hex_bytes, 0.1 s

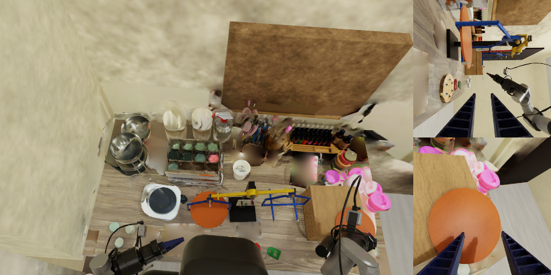R 575 1120 230, 59 65 48, 81 -47 -35, 57. L -64 1170 209, 89 0 45, 0 -100 0, 25. Camera 1301, 2 88 48, 100 -2 0

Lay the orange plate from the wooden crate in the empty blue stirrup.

79581F7AB79984C744A99800800800800800800C16
